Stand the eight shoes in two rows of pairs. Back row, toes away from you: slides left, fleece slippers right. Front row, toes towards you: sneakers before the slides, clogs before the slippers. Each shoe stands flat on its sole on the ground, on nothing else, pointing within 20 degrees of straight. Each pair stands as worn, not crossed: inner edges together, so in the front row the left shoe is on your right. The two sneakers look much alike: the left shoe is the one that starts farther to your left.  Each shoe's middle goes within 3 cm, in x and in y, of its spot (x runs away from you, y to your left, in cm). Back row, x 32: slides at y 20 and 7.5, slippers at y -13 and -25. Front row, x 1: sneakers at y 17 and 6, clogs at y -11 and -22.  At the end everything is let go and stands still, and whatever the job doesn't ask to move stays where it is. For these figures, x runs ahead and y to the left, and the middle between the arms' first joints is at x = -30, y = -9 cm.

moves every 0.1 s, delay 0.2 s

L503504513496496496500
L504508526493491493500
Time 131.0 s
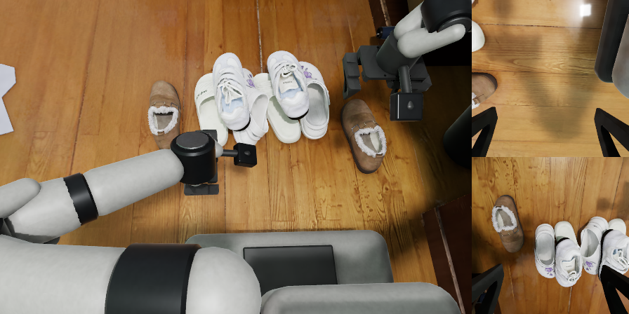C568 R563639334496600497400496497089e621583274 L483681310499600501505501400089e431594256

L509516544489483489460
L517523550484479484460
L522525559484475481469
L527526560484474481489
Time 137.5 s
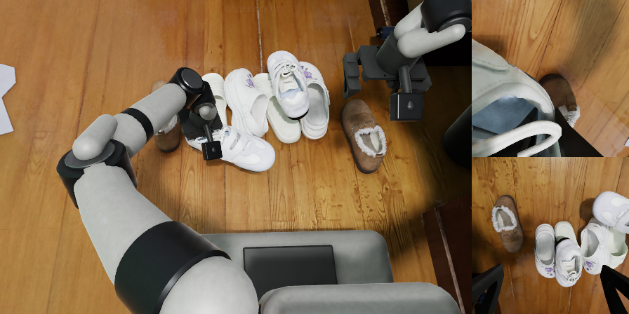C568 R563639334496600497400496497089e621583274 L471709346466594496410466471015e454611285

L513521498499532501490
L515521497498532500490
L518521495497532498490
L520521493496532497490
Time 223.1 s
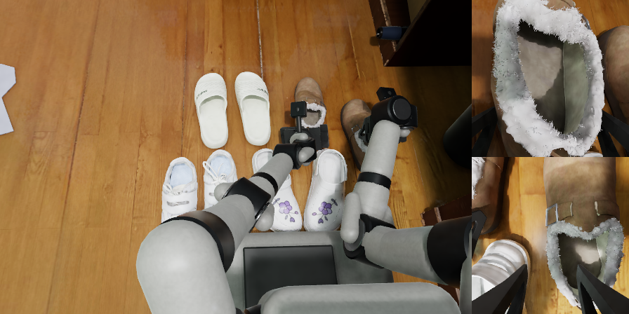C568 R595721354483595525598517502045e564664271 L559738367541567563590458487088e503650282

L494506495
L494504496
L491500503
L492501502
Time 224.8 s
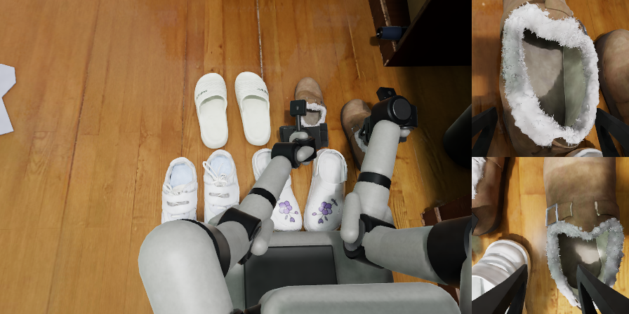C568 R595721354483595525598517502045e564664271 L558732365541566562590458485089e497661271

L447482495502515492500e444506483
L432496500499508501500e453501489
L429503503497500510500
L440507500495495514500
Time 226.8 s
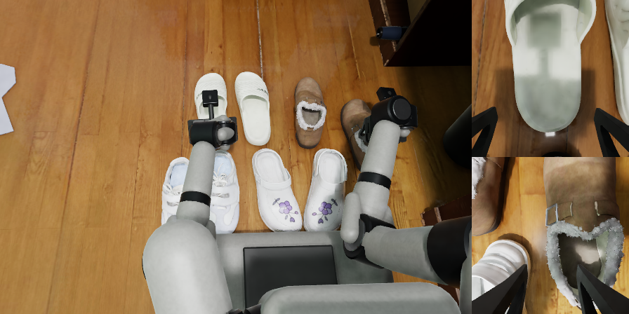C568 R595721354483595525598517502045e564664271 L485731364496586550600499509089e478665264

hold
L501507500
L501514500
L502519503
L503520507e516500507
L503515510e519499508
L505511509502500497500
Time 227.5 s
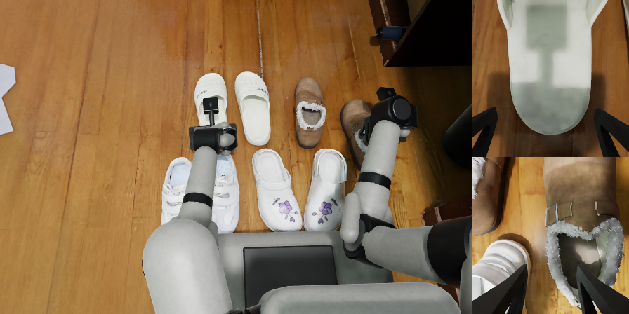C568 R595721354483595525598517502045e564664271 L484740362495587549600501509089e479665265

L504509506
L501506506
L499501508e510498506
L500500507e511499504
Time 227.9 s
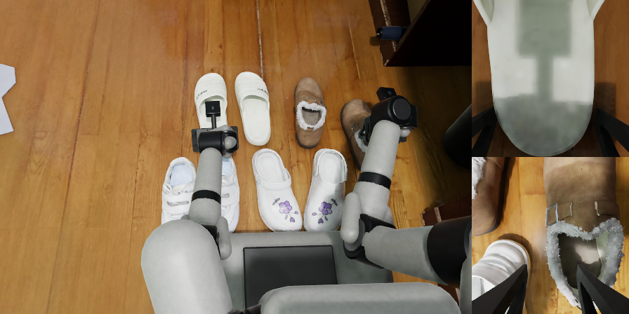C568 R595721354483595525598517502045e564664271 L486746364496587549600500508089e484664268

L504500504
L504498503
L501499501500500499460
L500498502500500499460
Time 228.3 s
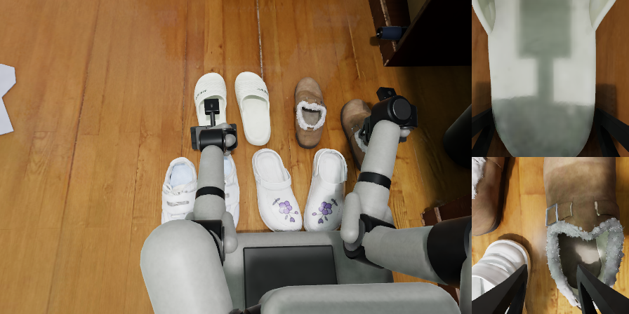C568 R595721354483595525598517502045e564664271 L485746366496586550600500509089e487663270

L500498503501500499460
L501499502501500499460
L501499501500501499460
L501498502
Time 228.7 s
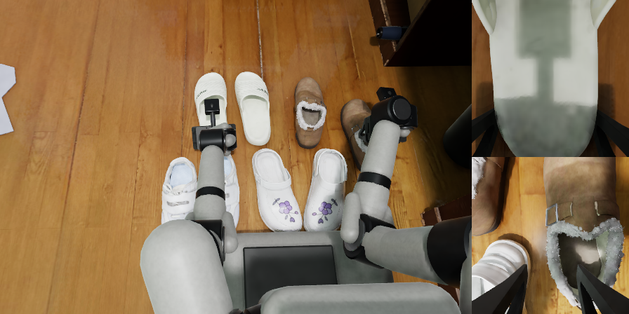C568 R595721354483595525598517502045e564664271 L485746366496586550600500509082e487663270

hold
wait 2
L500490500
L500481500
L494466502501501497490
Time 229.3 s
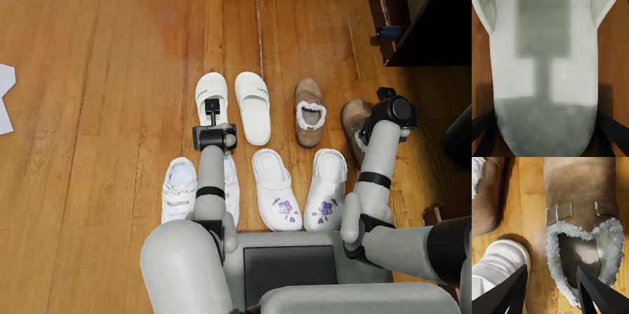C568 R595721354483595525598517502045e564664271 L486745366497587549600499508082e486664269

L488458501500502494490e489507486
L465477503499503497490e481499497
L448500505499503501490
L438514502498501506490
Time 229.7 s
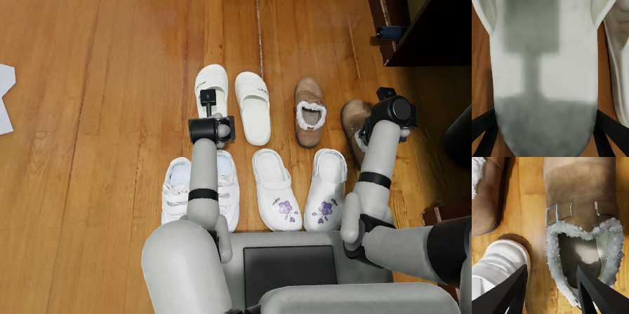C568 R595721354483595525598517502045e564664271 L484733367505587550600492505082e483665266

L440513504499500507490
L456507507501500505490
L468502508502500504490
L483499506
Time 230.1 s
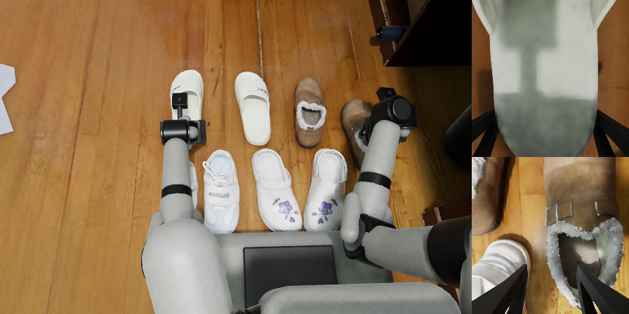C568 R595721354483595525598517502045e564664271 L460740365501589546600497503082e474661269

L493495506
L497495505
L497495505
L497495505
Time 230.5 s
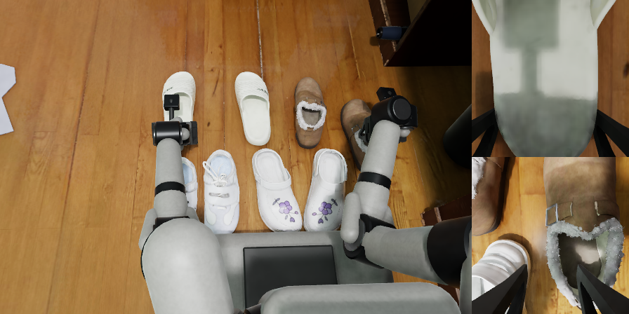C568 R595721354483595525598517502045e564664271 L457741365500589546600498503082e472659270

L497496503
L498498501
hold
hold
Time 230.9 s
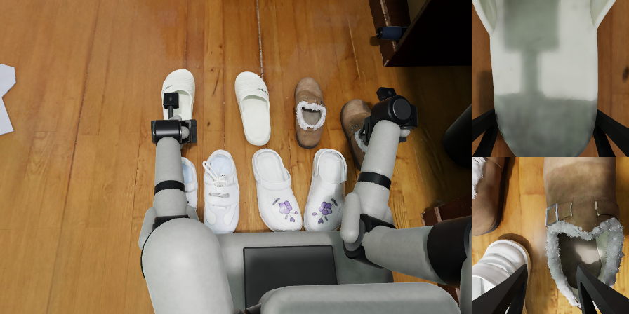C568 R595721354483595525598517502045e564664271 L457740366500588547600499503082e472659271

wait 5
L500506499
L499512498502500500490
L500516498503500500490
L501519496503500499490
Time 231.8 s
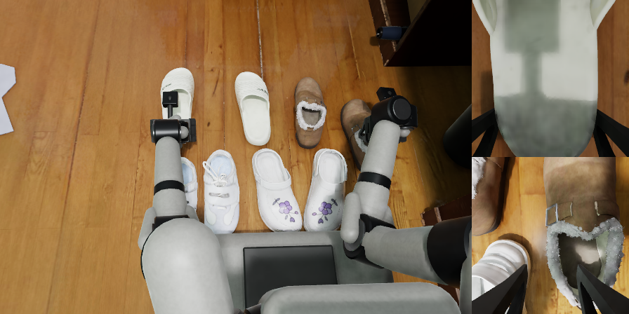C568 R595721354483595525598517502045e564664271 L456740367499587549600500503082e472659271

L504517496
L505512497
L505506498
L505503499
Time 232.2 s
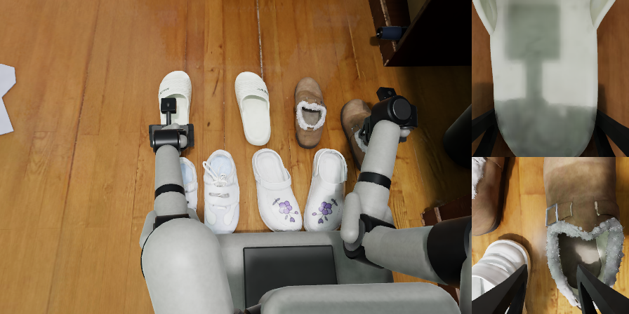C568 R595721354483595525598517502045e564664271 L454746367498585552600500504082e472659271

L505504498500500499514
L505504498500500499508
L505503498500500499507
L504502499
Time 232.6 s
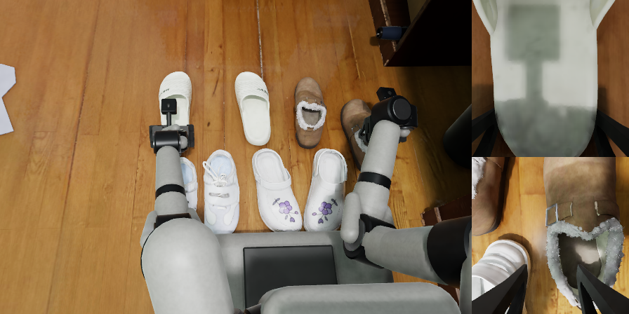C568 R595721354483595525598517502045e564664271 L454746367498585553600500503086e473659271

L503503498
L502502499
L502501499
hold
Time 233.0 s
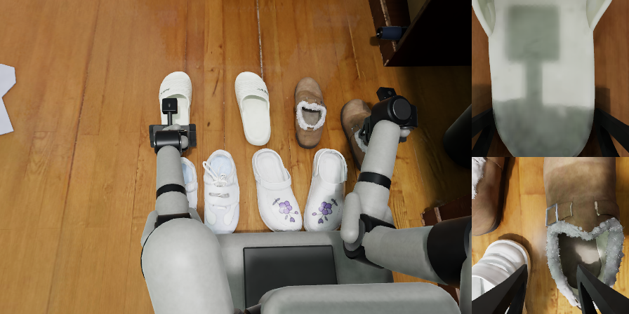C568 R595721354483595525598517502045e564664271 L455746367498585553600500503088e473659271

hold
L501502498
hold
hold
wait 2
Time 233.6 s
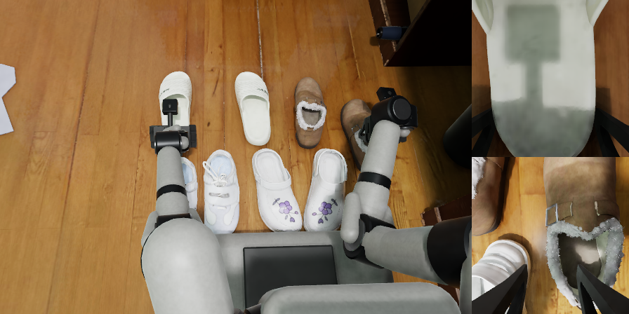C568 R595721354483595525598517502045e564664271 L455746367498585553600500503088e473659271

hold
L500492499
L499485497
L504469496500501500500
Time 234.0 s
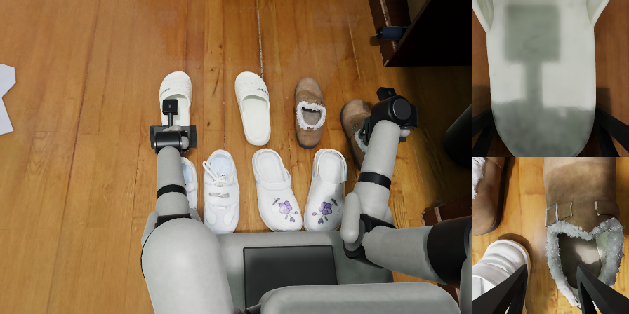C568 R595721354483595525598517502045e564664271 L456746367499585552600499504088e473659270

L506459492500501500500
L533467496500503499500
L555482499498504498500
L572496500499503497500
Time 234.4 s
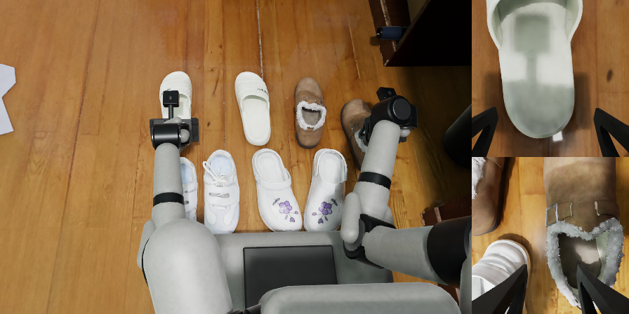C568 R595721354483595525598517502045e564664271 L459732366500584553600499502088e472664263

L573500501
L570502499502498499500
L569503498504497500500
L566506495506496501500
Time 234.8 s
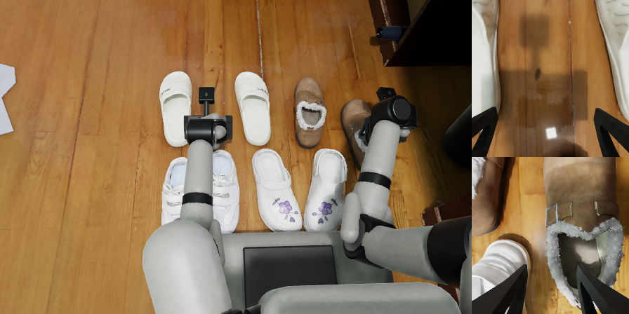C568 R595721354483595525598517502045e564664271 L490730366503585553600496500088e485667262

L564508491506495502500e553503487
L548508491505495502500e547501488
L540505493504495500500
L518502497502497500500
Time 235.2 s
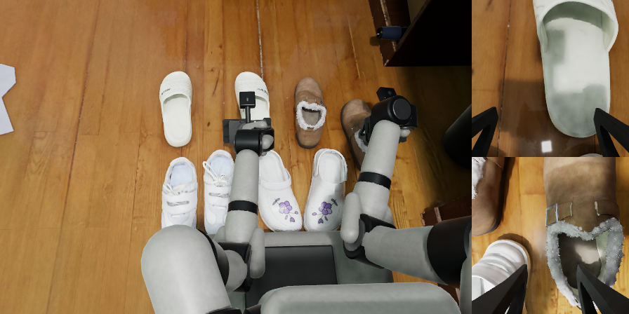C568 R595721354483595525598517502045e564664271 L512731366498580560600499505088e500668260

L503500499
hold
hold
hold
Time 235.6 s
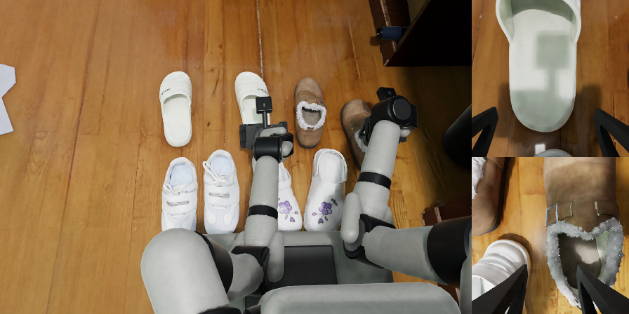C568 R595721354483595525598517502045e564664271 L520733364497579561600498508088e508668259

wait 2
L497506502
L497512505500501501500
L497518506
L499517510e510491513
L500513512e513490514
L508509511
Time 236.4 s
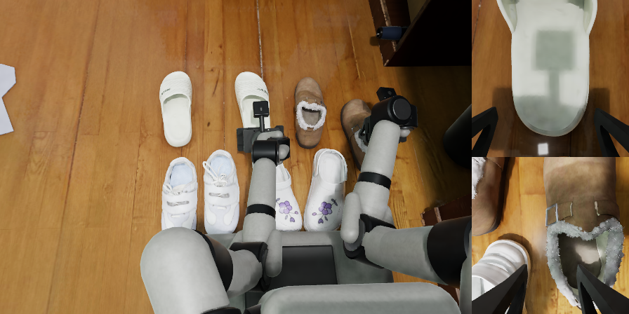C568 R595721354483595525598517502045e564664271 L516741365494579561600501508088e508666262

L507506509
L502504507
L502503506
L503503506
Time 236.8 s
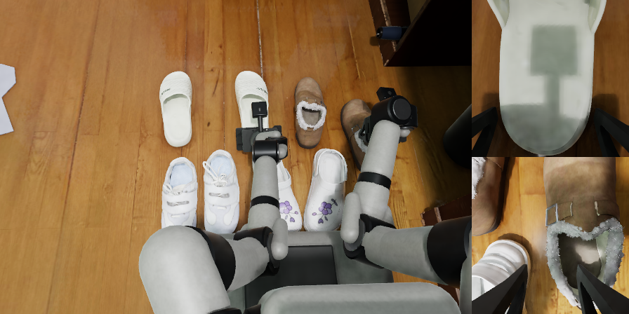C568 R595721354483595525598517502045e564664271 L517745367495579561600500508088e510663267

L503502505e506494507
L502501504e507495504
L506499503
L506500501
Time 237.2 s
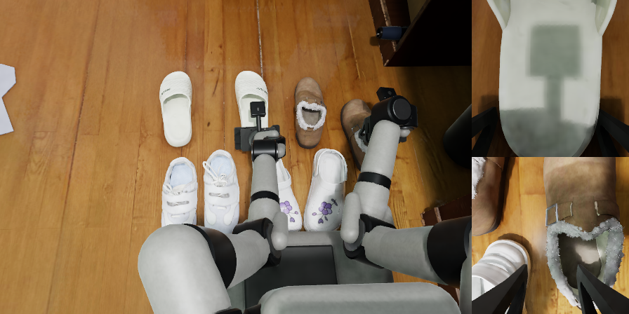C568 R595721354483595525598517502045e564664271 L516746369494579561600501508088e510661269

L503500501500501499460
L502499502500501499460
L502499502501501499460
L502499501501501499460
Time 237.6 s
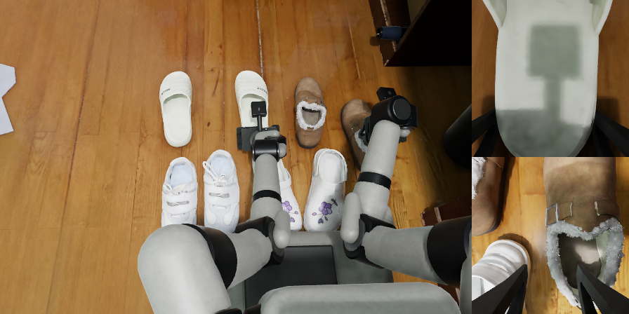C568 R595721354483595525598517502045e564664271 L517746369495579561600500508080e511661270

L501500501500501500460
hold
hold
hold
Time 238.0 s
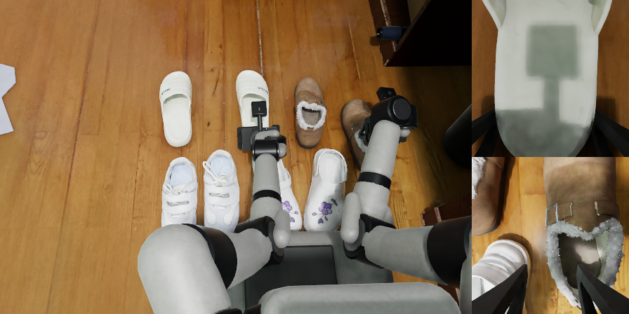C568 R595721354483595525598517502045e564664271 L518746369496579561600500507079e511661270

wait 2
L500490500
L500481500
L496464502498499497490
L492455499495498495490
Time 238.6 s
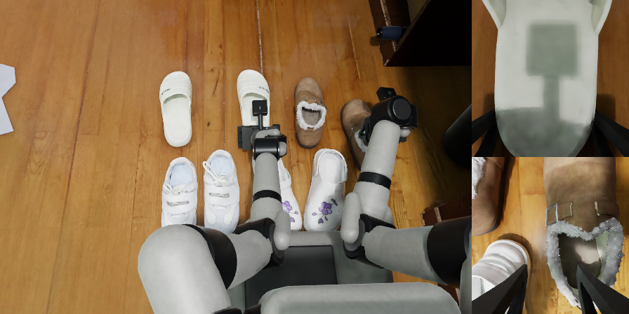C568 R595721354483595525598517502045e564664271 L518742370496579561600500506079e511662268

L465471504494499497490
L443494507493501500490
L429511502494501503490
L436516500498501503490
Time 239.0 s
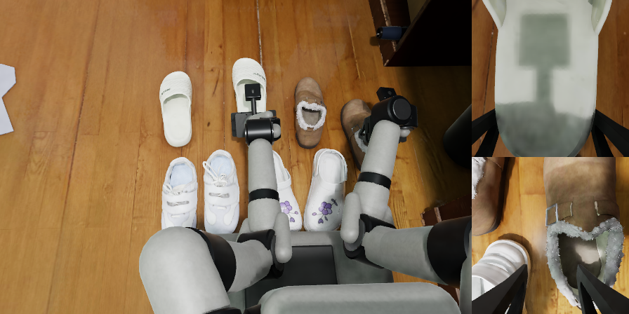C568 R595721354483595525598517502045e564664271 L506731371500584554600496506079e509664265

L455514499500501502490
L466510501502501502490
L484503502
L495498503
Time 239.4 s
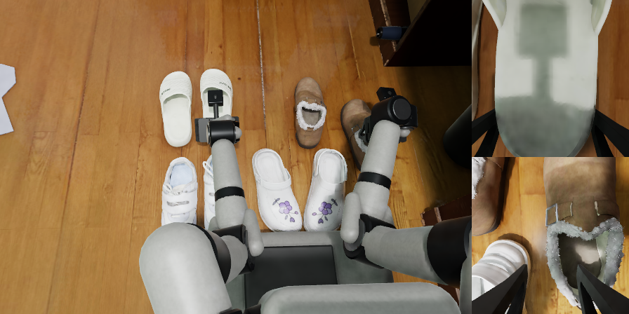C568 R595721354483595525598517502045e564664271 L485739368497586552600500505079e498665267

L501496503
L501496504
L502496504
L502497503
L501498502
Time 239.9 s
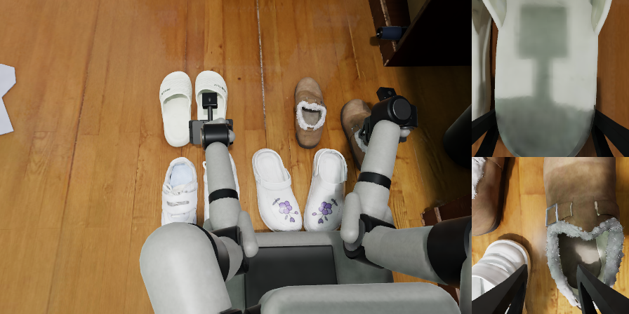C568 R595721354483595525598517502045e564664271 L483739368497585552600501505079e496666266

L500498502
L500498502
L500498501
hold
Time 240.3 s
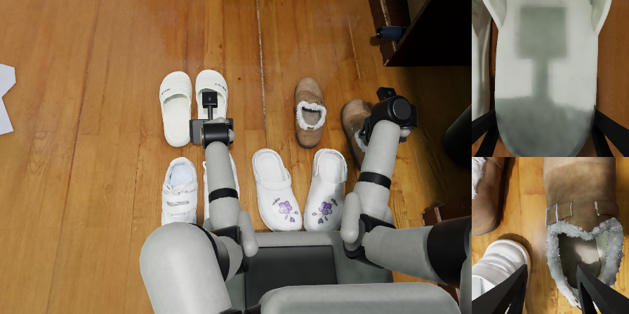C568 R595721354483595525598517502045e564664271 L483738368498585552600500505079e496666267

hold
L500502499
L500502499
L500502499
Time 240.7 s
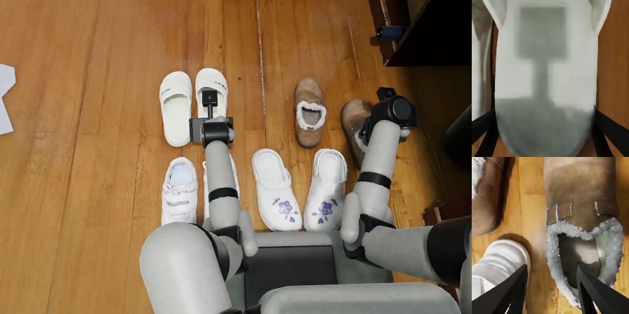C568 R595721354483595525598517502045e564664271 L483738369498585553600500505079e496665267

hold
L500508498
L500515496
L501521496499499500490
L499523497
L500514501
L500509500
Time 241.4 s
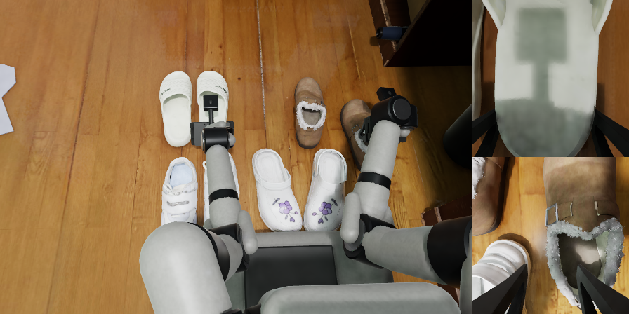C568 R595721354483595525598517502045e564664271 L484743369498584554600500504079e496665268

L500505499
L500503498
L500503497499499500514
L500503497499499500511
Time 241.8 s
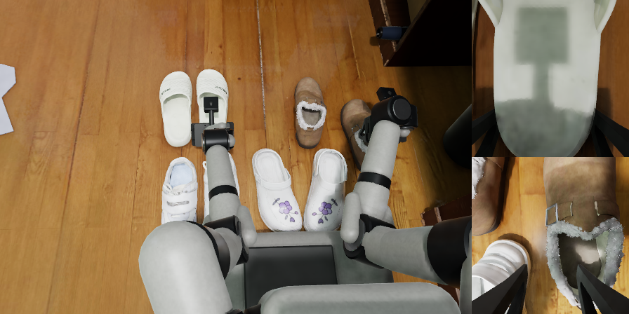C568 R595721354483595525598517502045e564664271 L484746369498584554600500505079e496663270

L499503497499499500510
L499502498
hold
hold
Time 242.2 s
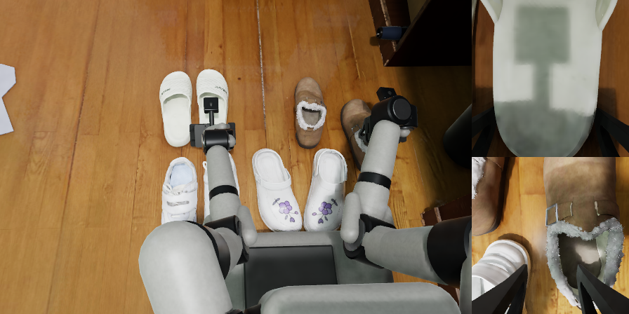C568 R595721354483595525598517502045e564664271 L484746369497584554600500505088e496663270

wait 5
L500491498
L501483497
L498464496499500499500
L494454491496500499500
L477451494
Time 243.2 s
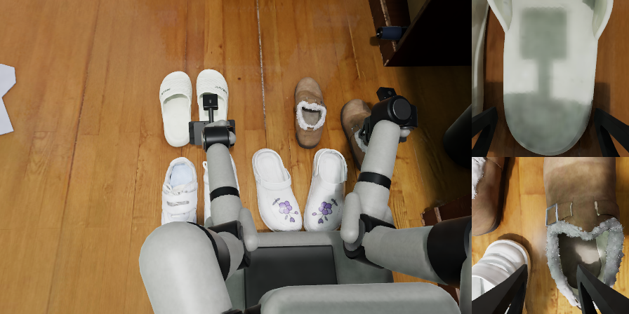C568 R595721354483595525598517502045e564664271 L484739368497585552600500507088e496665267

L464455497
L464470497501501501500
L470479499504501501500
L486488501503502500500
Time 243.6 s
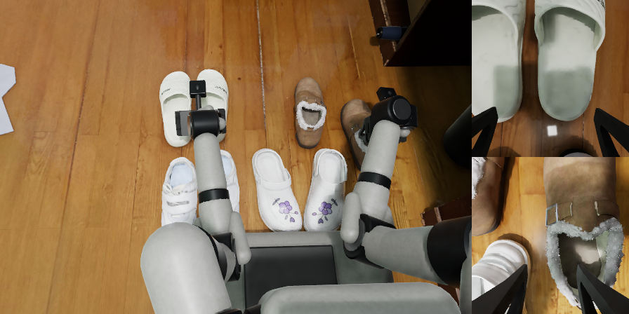C568 R595721354483595525598517502045e564664271 L473722365497586551600500507088e492667263

L496496500
L502501499
L502502498
L501502498
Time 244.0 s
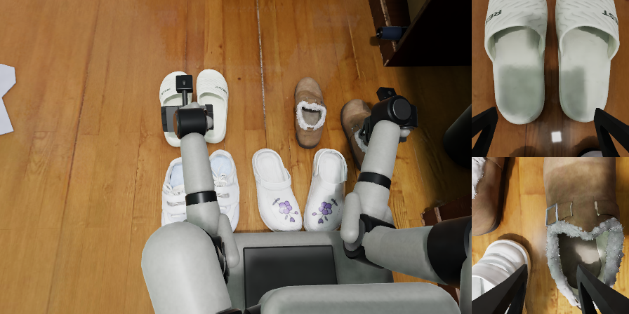C568 R595721354483595525598517502045e564664271 L469717367496584554600501506088e488668262

L502501499
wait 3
R499506499499500501500
R498512499
R498520499
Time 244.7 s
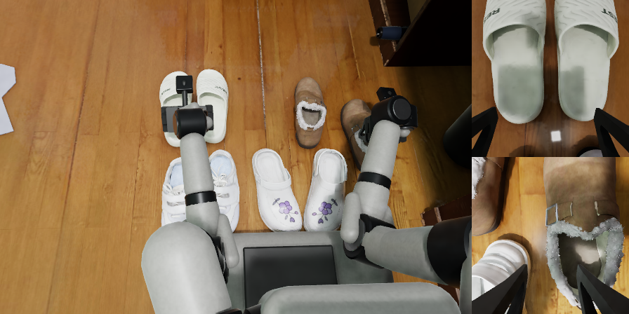C568 R595721354483595524598517502045e563664271 L469717366497584554600500505088e487668262

R494524500
R494524502
R495522504
R497515505
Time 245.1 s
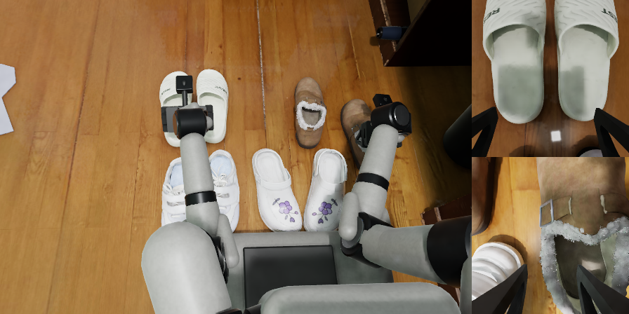C568 R595731353483596523598517501045e562663272 L469717366497584554600500505088e487668262

R497510505
R498505503
R498502500
R499501500499500500460
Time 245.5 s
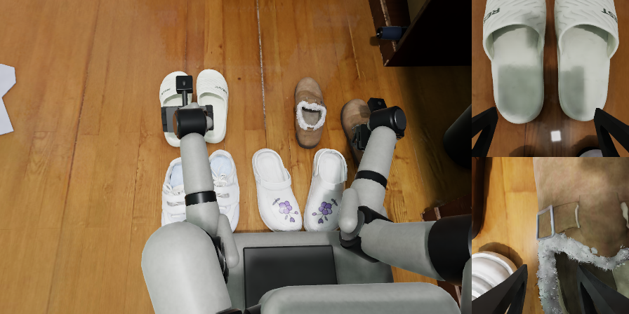C568 R594735354483596524599517502045e562661274 L469717366497584554600500505088e487668262

R499501500499500500460
R500501500500500500470
R501500500500500500488
R501500500500500500488
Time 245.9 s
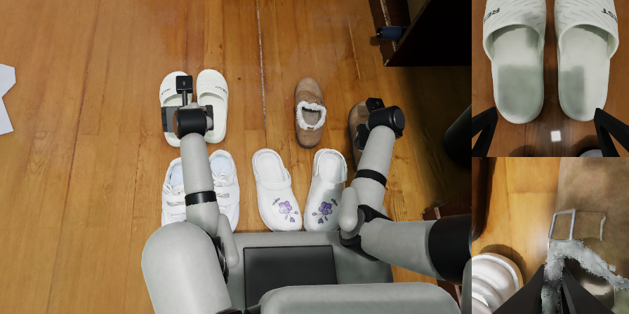C568 R593735354482596523598518502013e562661275 L469717366497584554600500505088e487668262

R500500500500500500488
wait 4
R500489498
R500477496
R498460502501498496490
R497447510501496492490
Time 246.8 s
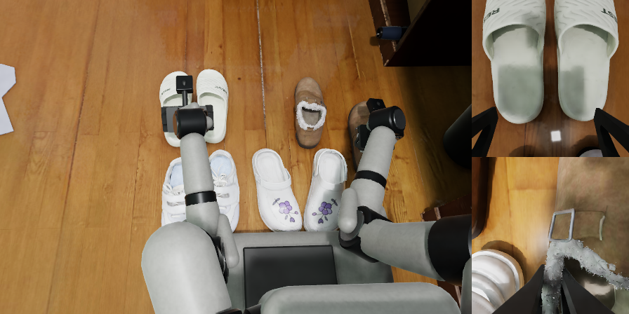C568 R593733352481596522598519501013e562662274 L469717366497584554600500505088e487668262

R488446527503496494490
R482451539504497496490
R469454544504497499490e479470532
R457458544505498502490e470465532
